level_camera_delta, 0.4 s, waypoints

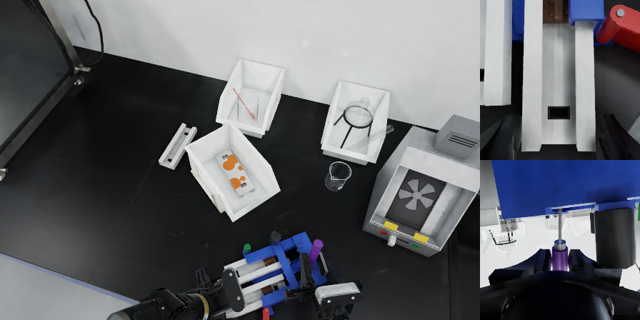R 160 694 189, -17 14 98, -98 -10 -15, 18. L -22 767 104, 45 88 15, 33 0 -94, 47. Camera 790, 0 84 54, 100 -1 0

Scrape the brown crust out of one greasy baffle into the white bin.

R505488503504500501482 L458504482499499501456
